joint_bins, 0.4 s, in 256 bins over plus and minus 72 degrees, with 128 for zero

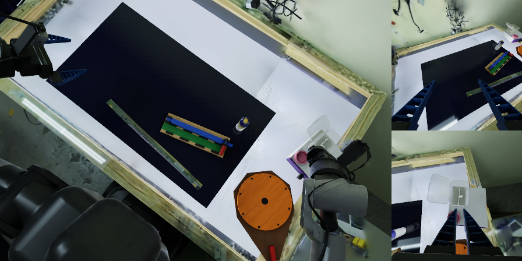R joints -100 -82 84 -84 99 -59 132, 575 -366 149, 60 -10 -79, -15 -99 1, 15. L joints 18 71 69 -116 -71 -81 -76, 339 404 261, 75 -33 -57, -41 -91 -1, 101. Camera 249 -66 927, 18 9 -98, 60 -80 4

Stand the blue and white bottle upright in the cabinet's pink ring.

128 127 125 107 125 132 122 202 128 128 128 128 128 128 128 255
